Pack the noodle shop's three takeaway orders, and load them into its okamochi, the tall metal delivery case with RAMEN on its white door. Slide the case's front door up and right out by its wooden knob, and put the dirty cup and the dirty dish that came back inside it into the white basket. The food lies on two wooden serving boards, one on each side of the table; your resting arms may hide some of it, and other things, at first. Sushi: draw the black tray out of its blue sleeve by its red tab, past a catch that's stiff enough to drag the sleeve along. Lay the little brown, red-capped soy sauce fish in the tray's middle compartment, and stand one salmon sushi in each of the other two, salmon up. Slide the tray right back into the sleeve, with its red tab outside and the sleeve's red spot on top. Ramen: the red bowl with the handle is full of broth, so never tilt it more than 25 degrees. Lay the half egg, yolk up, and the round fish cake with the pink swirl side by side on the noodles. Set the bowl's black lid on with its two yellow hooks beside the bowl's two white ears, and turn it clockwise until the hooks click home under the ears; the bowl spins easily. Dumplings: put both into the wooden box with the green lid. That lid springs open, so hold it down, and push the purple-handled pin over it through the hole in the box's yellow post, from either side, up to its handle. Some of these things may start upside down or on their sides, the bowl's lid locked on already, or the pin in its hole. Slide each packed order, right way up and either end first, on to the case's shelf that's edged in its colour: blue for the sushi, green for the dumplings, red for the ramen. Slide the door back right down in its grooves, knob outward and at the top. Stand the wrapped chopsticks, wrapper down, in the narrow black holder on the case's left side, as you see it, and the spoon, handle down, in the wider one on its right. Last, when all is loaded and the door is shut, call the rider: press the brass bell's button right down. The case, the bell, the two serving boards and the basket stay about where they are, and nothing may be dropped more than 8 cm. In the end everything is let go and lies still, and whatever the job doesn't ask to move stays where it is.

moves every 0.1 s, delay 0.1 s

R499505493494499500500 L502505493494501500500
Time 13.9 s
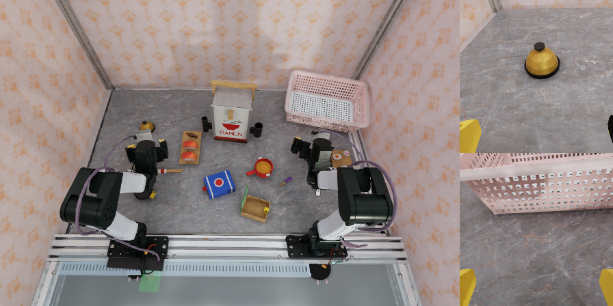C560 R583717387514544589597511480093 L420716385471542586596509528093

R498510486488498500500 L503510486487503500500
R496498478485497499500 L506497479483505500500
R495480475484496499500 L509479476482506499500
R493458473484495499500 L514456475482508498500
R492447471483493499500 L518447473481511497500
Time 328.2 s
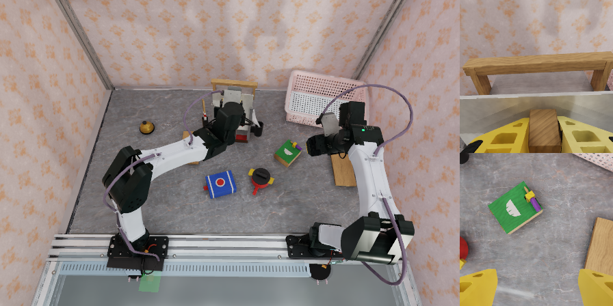C560 R578685362490588547598500520061 L504668401511522597599501489018

L494422491511502492490
L494426491511502492490
L494422491511502492490
L494427490511502492490
L494428490511502492490
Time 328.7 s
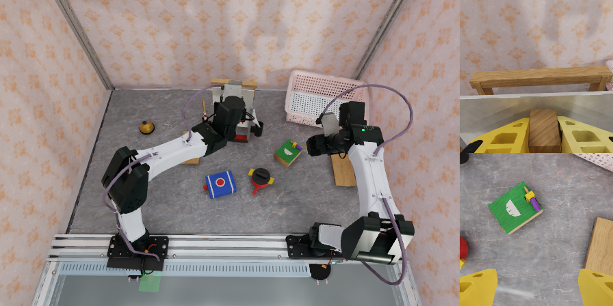C560 R578685362490588547598500520061 L504663401510523597599501489018

L494426490511502492490
L494428490512502492490
L494429490512502492490
L494427490512502492490
L494428490512502492490
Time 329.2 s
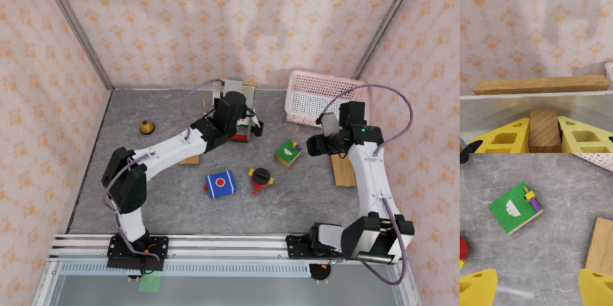C560 R578685362490588547598500520061 L504661401510524597599502489018

L494428490512502492490
L494425490512502492490
L494427490512502492490
L494427490512502492490
L494424490512502493490
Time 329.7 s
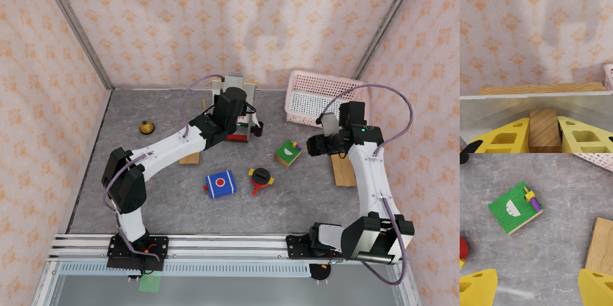C560 R578685362490588547598500520061 L504657401510525596599502489018

L494427490512502492490
L494428490513502492490
L493429490514502492490
L493422490514502492490
L493422490514502492490
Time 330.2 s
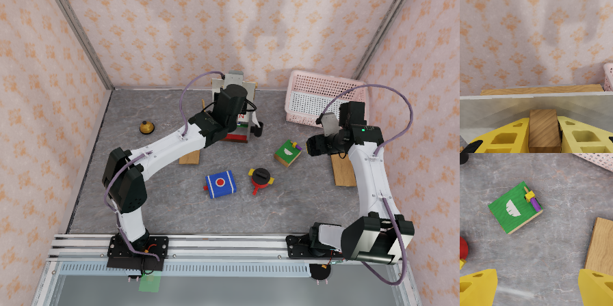C560 R578685362490588547598500520061 L505656401510527596599502489018

L493422490514502492490
L493425489514501492490
L493430490514501491490
L493430490514501491490
L493430490515501491490
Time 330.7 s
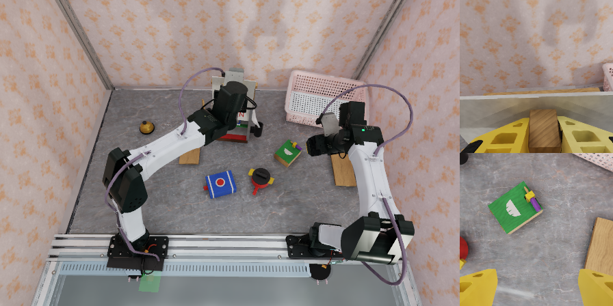C560 R578685362490588547598500520061 L505654401511527596599503488018

L493424490514501492490
L492428490512500492490
L492433491510500492490
L493448492509500491490
L494469494506500492490
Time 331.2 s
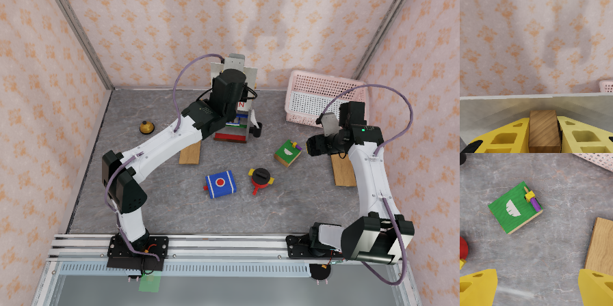C560 R578685362490588547598500520061 L504630399513514598599500487018

L498503500499500497490
L505533506492500503490
L509546509490500506490
L509547509489500506490
L509547509489500506490
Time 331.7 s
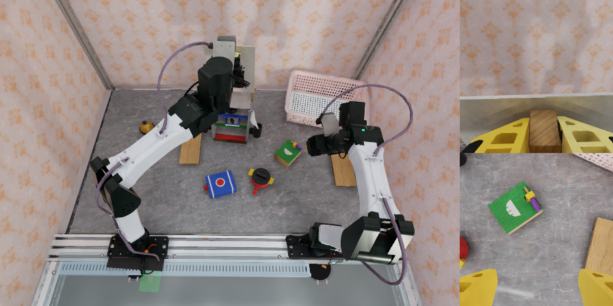C560 R578685362490588547598500520061 L501619397514505599599493487018

L508545508490500506490
L507538507491500506490
L504523504495501504490
L500506501
L499496498
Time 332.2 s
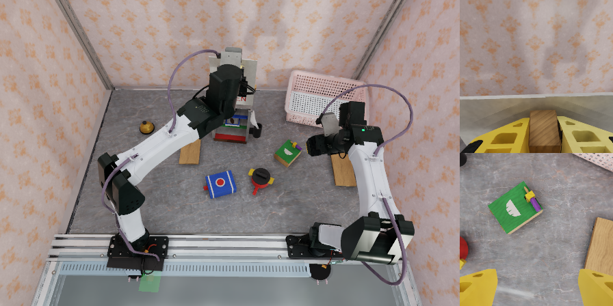C560 R578685362490588547598500520061 L504633399513516598599499487018

L499492498
L499490498
L498490498
L498491498
L498490498
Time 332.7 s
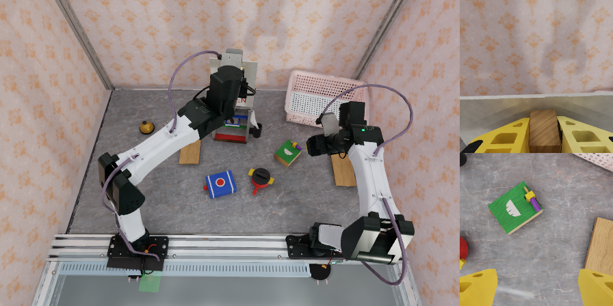C560 R578685362490588547598500520061 L504633399513516598599499486018

L498491498
L498491498
L497491498
L498492498
L498493499
L499497500
hold
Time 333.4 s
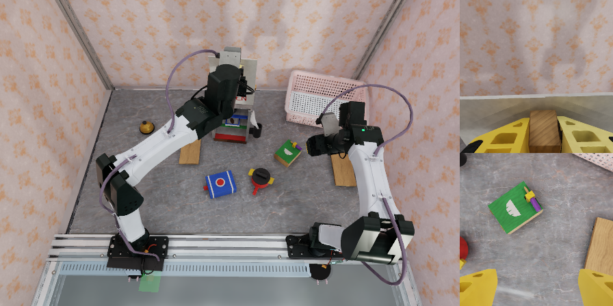C560 R578685362490588547598500520061 L503631398514514598599497486018

L501502500
L501502500
L501502500
L500502501
L500502501
L500502501
L501502500
L501502500
R498498505504505500509 L499501495499499500490
R495497511508509500509 L497500490499498500490
R481497514515512501505 L495498478500499499490
R467498516521514501500 L492494465501499498490
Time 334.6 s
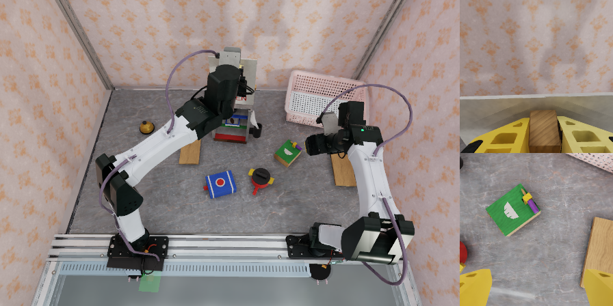C560 R577685364493586550599499515069 L503632397514515598599498486018

R473497512518512502500 L493491469502499497490
R474494514520513503500 L484492481503499496490
R473494517522514504500 L476501493503498496490
R463499513522512504500 L473512496
R460498512523511504500 L471513500
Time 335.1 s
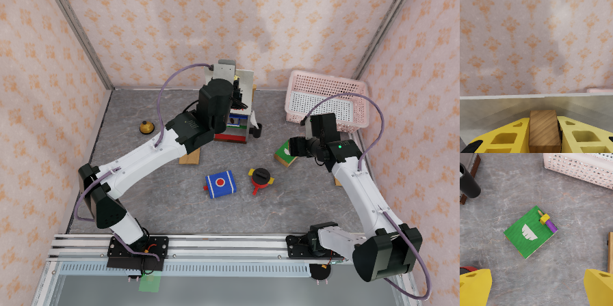C560 R561688365497576564600497509070 L498634388515514598599498485018

R463495513524513505500 L472511501502500497490
R463494513524513506500 L472510501502501497490
R475492512520512506500 L481504500502502498490
R474495512519512506500 L482504501503502498490
R471499510519512505500 L481507501503502498490
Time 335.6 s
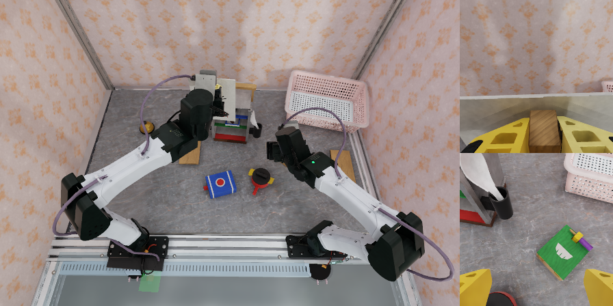C560 R547688367500562579600497502070 L487640388515514598599497486018

R461504507519510505500 L476514501
R471502506516509505500 L481508501
R473499507517510506500 L482506501502502499490
R471498506518510506500 L481506500503503499490
R462502503518509505500 L475511500502502499490
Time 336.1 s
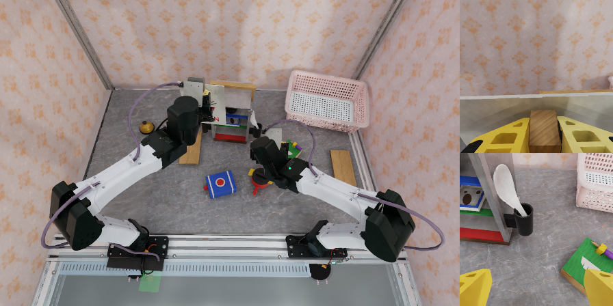C560 R532691368503549587600498497070 L478647388515515598599498485018

R472502502515508505500 L482507501
R473499503516508505500 L484506501503502499490
R470495504518509506500 L483507501503503499490
R461498502518508505500 L477513501503502500490
R468496502515507506500 L482506501503502499490
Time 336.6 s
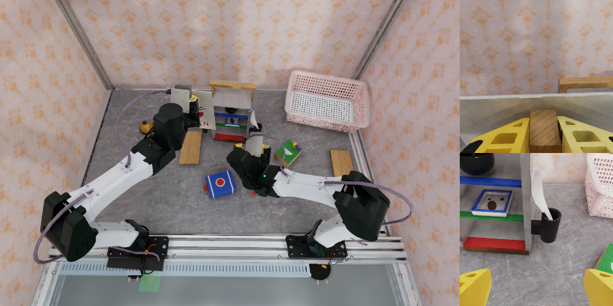C560 R518697368508537593600495493070 L468655388514515598599498486018

R468492502516507507500 L483506501503503499490
R467492502516507507500 L480508501503503499490
R463497501515506505500 L476511501503503499490
R467503498512504503500 L473514501503503500490
R474503498510504502500 L473514501504504500490
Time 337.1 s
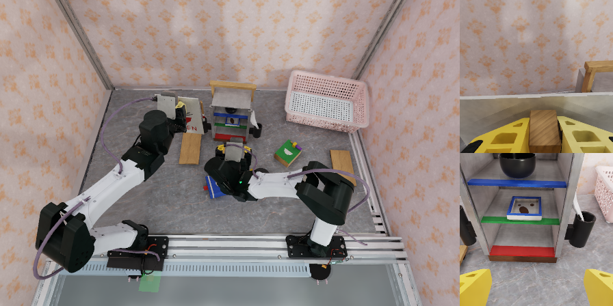C560 R504700369510525596599498490070 L457662388514516598599499486018

R481501498508503501500 L478510500504504500490
R488498498506502501500 L478509501505504500490
R495496497505502501500 L477509501505505500490
R498495497504502501500 L478508501505504500490
R498497496503502501500 L478509501504503500490
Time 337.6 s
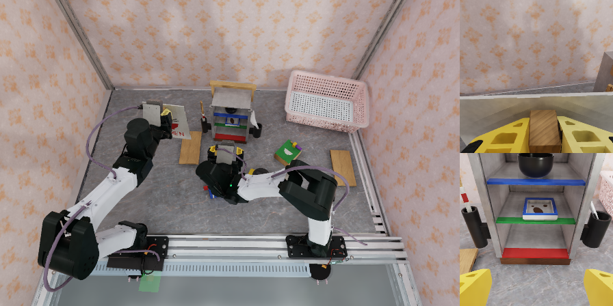C560 R499701370512520597599499488070 L443671388513517598599500487018

R498498496503501501500 L483506501504504500490
R497498496 L483505502504503500490
R498499497 L486504502504502500490
R499501498 L493501502504503500490
R500502499 L495502502502502501490
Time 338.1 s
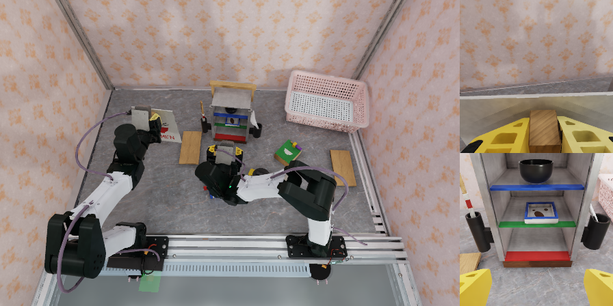C560 R499700369512518598599501488070 L435676388513515598599499487018

R501502499 L494504503
R501502499 L493506503500500501490
R500502499 L492508503
R501502499 L494508503
R501502499 L493509503499500500490
